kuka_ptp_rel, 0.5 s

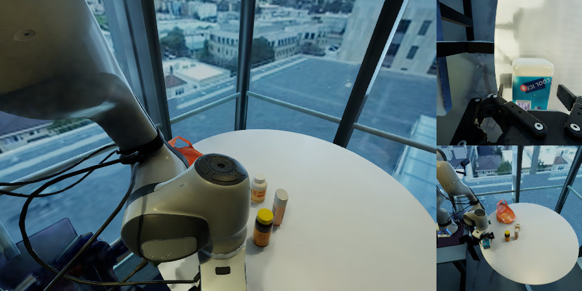R joints -19 11 -16 -153 3 162 53, 335 -240 27, 1 0 -100, 100 1 1, 88. Camera 173 -380 546, 63 55 -55, 66 -75 0

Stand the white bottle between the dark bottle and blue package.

PTP_REL {A1 3.10, A2 -1.47, A3 3.40, A4 5.86, A5 -0.29, A6 -7.24, A7 8.55}
